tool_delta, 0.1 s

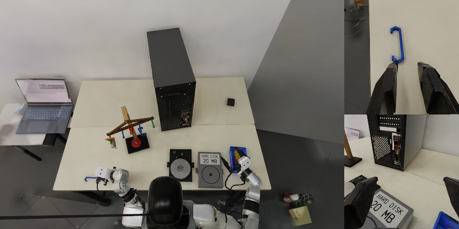R 256 962 365, -53 8 85, 85 -4 53, 81. L -401 1081 297, -78 61 15, 15 -5 99, 24. Camera 1147, -2 85 53, 100 3 0

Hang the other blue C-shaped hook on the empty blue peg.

R500500500500500500501 L496498509504494502499
